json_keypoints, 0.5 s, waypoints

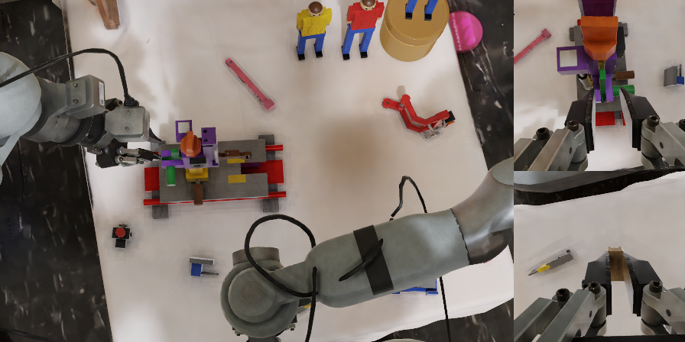R 184 3 53, -1 1 -100, 16 99 0, 14. L 451 94 210, -9 -47 -88, -98 20 0, 20. Camera 107 33 1359, 23 -6 -97, -25 -97 0
{"right": {"points": [184.7, 2.3, 173.2, 180.9, -13.8, 53.1, 186.3, 19.8, 53.3]}, "left": {"points": [462.4, 150.3, 315.0, 431.3, 97.8, 209.8, 470.9, 89.5, 209.9]}}

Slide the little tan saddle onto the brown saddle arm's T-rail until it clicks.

{"right": {"points": [229.6, -10.5, 198.6, 230.3, -19.5, 78.5, 227.9, 0.3, 78.7]}, "left": {"points": [469.7, 180.0, 373.8, 440.0, 127.0, 268.4, 479.3, 119.0, 269.0]}}
